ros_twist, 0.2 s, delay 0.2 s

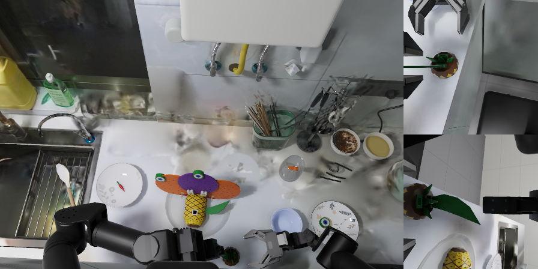R 225 -200 53, -18 90 -41, 98 20 1, 81. L 204 -91 122, 8 -42 -90, -18 88 -43, 25. Camera 52 -26 1252, 45 0 -89, 5 -100 2

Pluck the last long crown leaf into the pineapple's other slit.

right_twist: {linear: {x: -0.029, y: 0.091, z: -0.062}, angular: {x: -0.01, y: -0.04, z: 0.04}}
right_gripper: {position: 0.082}
left_twist: {linear: {x: -0.001, y: -0.043, z: -0.091}, angular: {x: 0.00, y: 0.00, z: 0.00}}
left_gripper: {position: 0.024}
